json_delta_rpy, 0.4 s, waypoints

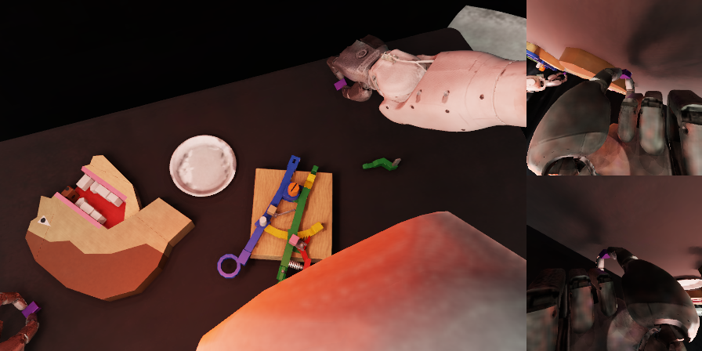R 601 -288 42, 24 -12 -96, -96 8 -25, 13, tips -49 -82 194, -47 -104 195, -28 -77 96, -8 -81 89, 9 -88 81. L 380 426 40, 30 -40 -87, 87 49 8, 12, tips -49 82 191, -48 104 192, -29 79 95, -10 81 92, 9 87 82. Camera 186 62 801, 34 -14 -93, -37 -93 0

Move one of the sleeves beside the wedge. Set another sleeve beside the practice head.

{"right": {"position": {"x": 1.0, "y": -31.3, "z": 2.0}, "rotation": {"roll": -23.2, "pitch": -3.2, "yaw": 8.5}, "grip": 0.00, "middle": {"middle_x": 0.1, "middle_y": 0.1, "middle_z": 0.1}}, "left": {"position": {"x": 0.0, "y": 0.0, "z": 0.1}, "grip": 0.00, "thumb": {"thumb_x": 0.0, "thumb_y": -0.1, "thumb_z": 0.0}, "index": {"index_x": 0.1, "index_y": -0.1, "index_z": -0.1}, "middle": {"middle_x": 0.0, "middle_y": 0.0, "middle_z": -0.1}}}
